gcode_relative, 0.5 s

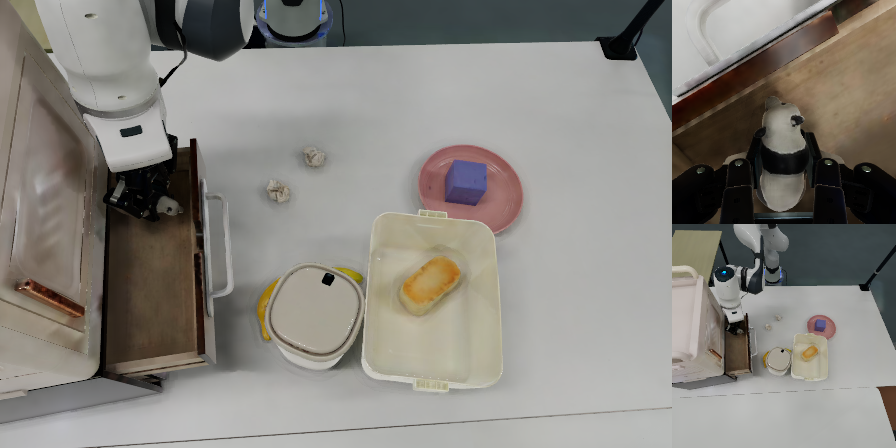R 719 -158 159, 16 -11 -98, 93 -31 19, 35. Camera 1023 96 746, -43 2 -90, -1 100 3

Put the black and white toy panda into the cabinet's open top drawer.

G91 G1 X-0.2 Y-1.3 Z-3.2 A0.0 B0.0 C0.0 S0.4
